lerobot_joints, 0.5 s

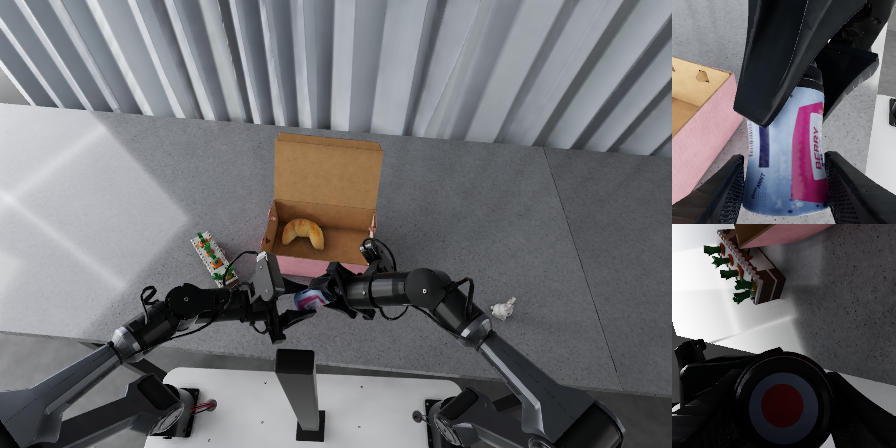R joints 37 70 -53 46 45 35, 187 -16 171, 21 77 -60, -30 -53 -79, 47. L joints -36 63 -37 -72 34 83, 174 20 157, 30 -83 -47, -94 -34 0, 47. Camera -100 -31 834, 56 -1 -83, 3 -100 3
{"right_j1.pos": 36.7, "right_j2.pos": 69.7, "right_j3.pos": -52.8, "right_j4.pos": 45.7, "right_j5.pos": 45.3, "right_j6.pos": 35.4, "right_grip.pos": 47, "left_j1.pos": -36.2, "left_j2.pos": 63.4, "left_j3.pos": -36.8, "left_j4.pos": -71.7, "left_j5.pos": 33.7, "left_j6.pos": 82.7, "left_grip.pos": 47}

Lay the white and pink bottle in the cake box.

{"right_j1.pos": 36.8, "right_j2.pos": 69.3, "right_j3.pos": -52.9, "right_j4.pos": 44.7, "right_j5.pos": 45.4, "right_j6.pos": 35.9, "right_grip.pos": 41, "left_j1.pos": -36.1, "left_j2.pos": 63.6, "left_j3.pos": -36.8, "left_j4.pos": -72.1, "left_j5.pos": 33.7, "left_j6.pos": 83.1, "left_grip.pos": 72}
